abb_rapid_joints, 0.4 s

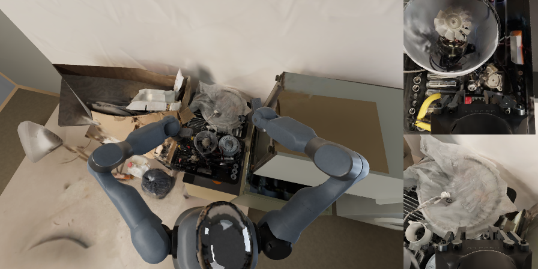R joints -98 -62 50 97 152 -25 14, 609 -215 201, 49 9 -87, 19 -98 0, 40. L joints -50 -56 101 -89 -50 17 52, 479 100 51, -7 -29 -96, -97 24 0, 35. Camera 67 55 1201, 40 -2 -92, -4 -100 1
T_ROB_R: MoveAbsJ [-98.2,-62.2,50.2,97.4,151.5,-24.6,13.9], vmax, fine, tool0;
T_ROB_R: g_MoveTo 40.0;
T_ROB_L: MoveAbsJ [-50.3,-56.0,101.2,-88.7,-49.6,16.9,52.1], vmax, fine, tool0;
T_ROB_L: g_MoveTo 35.2;

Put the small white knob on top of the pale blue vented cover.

T_ROB_R: MoveAbsJ [-98.1,-62.4,50.2,97.3,151.4,-24.6,13.6], vmax, fine, tool0;
T_ROB_R: g_MoveTo 40.5;
T_ROB_L: MoveAbsJ [-50.1,-56.1,101.1,-88.6,-49.6,16.9,52.0], vmax, fine, tool0;
T_ROB_L: g_MoveTo 35.6;
